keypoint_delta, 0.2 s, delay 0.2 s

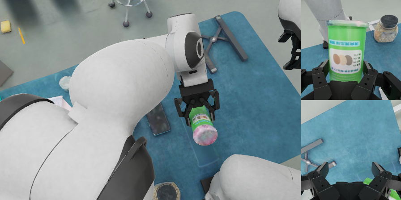R 388 576 368, 0 100 0, -5 0 -100, 85. L 161 723 210, 24 69 -68, -97 19 -16, 62. Camera 891, 0 93 36, 100 0 0

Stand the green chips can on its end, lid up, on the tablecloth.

R500500500500500505500500496 L498518527568415457488436461
